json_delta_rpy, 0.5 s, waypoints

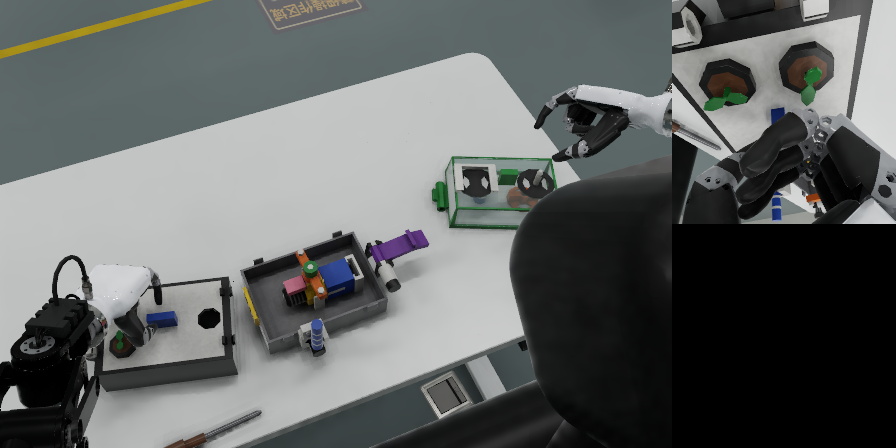R 437 -354 243, 16 95 -28, 99 -16 0, 54, tips -69 105 189, -74 179 204, -73 119 151, -92 124 140, -112 129 130. L 475 240 94, -16 -48 -86, 90 -43 7, 31, tips 49 113 185, 52 180 196, 53 126 143, 74 131 135, 94 134 126. Camera -26 173 968, 51 -22 -83, -39 -92 0

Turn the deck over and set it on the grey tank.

{"right": {"position": {"x": 0.0, "y": -0.2, "z": -0.1}, "grip": 0.61, "thumb": {"thumb_x": 0.0, "thumb_y": 0.6, "thumb_z": -0.2}}, "left": {"position": {"x": -1.9, "y": -0.2, "z": -13.4}, "rotation": {"roll": 0.2, "pitch": 0.3, "yaw": -0.1}, "grip": 0.40, "thumb": {"thumb_x": 0.1, "thumb_y": 0.9, "thumb_z": -0.1}, "index": {"index_x": 0.0, "index_y": -0.3, "index_z": 0.0}}}
